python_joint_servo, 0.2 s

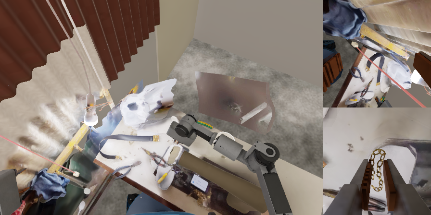R joints -5 93 -49 -85 -80 -98, 442 -100 52, -4 19 -98, -51 -85 -14, 11. L joints 109 8 116 -105 -125 64, 219 493 362, 55 -3 -84, 84 6 55, 68. Camera 70 -23 1198, 45 0 -89, -4 -100 -2
right.servo_j([-0.085, 1.625, -0.859, -1.488, -1.392, -1.708])
right.gripper.move(0.011)
left.servo_j([1.908, 0.144, 2.022, -1.834, -2.174, 1.111])
left.gripper.move(0.068)

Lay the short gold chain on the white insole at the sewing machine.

right.servo_j([-0.120, 1.622, -0.869, -1.514, -1.400, -1.776])
right.gripper.move(0.006)
